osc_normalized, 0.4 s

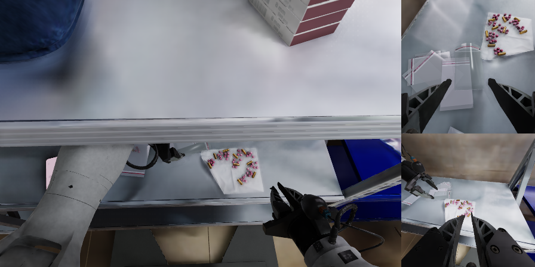R 249 -185 144, 80 16 -58, 18 -98 -2, 19. L 422 46 26, 13 -45 -88, -96 -27 -1, 82. Camera 116 7 668, 47 -4 -88, -3 -100 3

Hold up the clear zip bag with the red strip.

[0.000, 0.000, 0.000, 0.000, 0.000, 0.000, 0.54, 0.005, -0.022, -0.038, 0.000, 0.000, 0.000, -0.99]
